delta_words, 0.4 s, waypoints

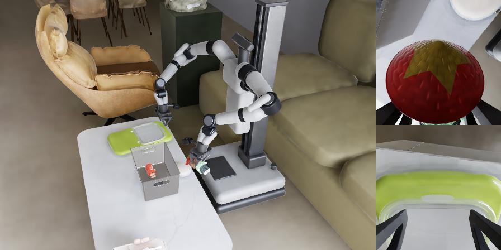R -154 1206 1800, -1 100 0, 45 0 -89, 70. L 46 1133 1311, -21 98 -7, 60 19 78, 49. Camera 1294, 0 56 83, 100 0 0

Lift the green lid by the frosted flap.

R left 1 down 12 near 1 tipaway 0 open 1 L right 3 down 3 away 2 cw 1 tipright 1 close 40
